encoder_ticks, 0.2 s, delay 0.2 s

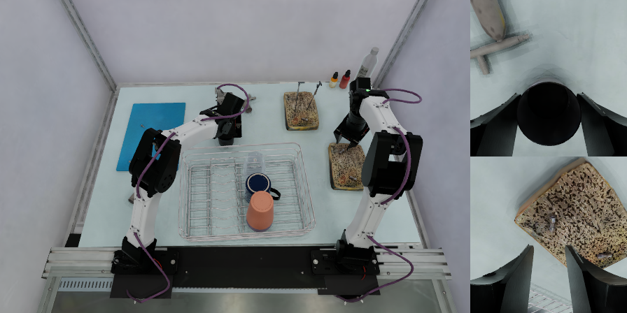R joints -7 114 92 -57 9 35, 390 -358 83, 18 -18 -97, -68 -73 1, 35. L joints -32 124 94 -25 -21 -28, 461 63 53, 64 2 -77, 3 -100 0, 63. Camera -177 1 952, 51 3 -86, 1 -100 -3
1971,3340,3092,1396,2150,2448,35,1679,3462,3113,1765,1805,1732,63

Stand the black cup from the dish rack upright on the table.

1971,3340,3092,1396,2149,2448,35,1678,3471,3103,1773,1803,1732,86
